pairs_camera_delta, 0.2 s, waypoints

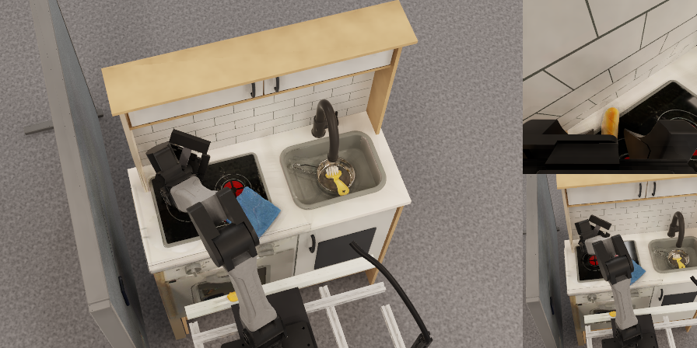R -198 1 1916, 6 -36 93, 95 32 6, 59. Camera 1727, 0 -46 -89

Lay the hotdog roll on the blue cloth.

position x=+0 y=-1 z=+1 rotation rx=-0.1 ry=-0.7 rz=+0.2
